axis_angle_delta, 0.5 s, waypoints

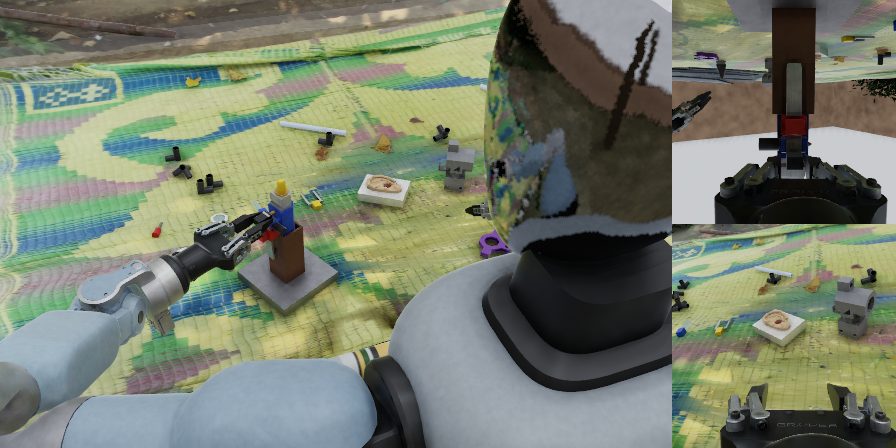R 530 -280 120, 77 24 -59, 13 -97 -22, 62. L 564 127 181, 44 -90 1, 90 44 1, 24. Camera -243 272 883, 71 -24 -66, -32 -95 0

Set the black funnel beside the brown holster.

right position: 1.7 -15.5 -3.8; rotation: -0.75 0.53 -0.40 15.9; gripper: 6.3
left position: 0.0 0.0 0.0; rotation: -0.94 -0.15 -0.30 0.1; gripper: 2.4
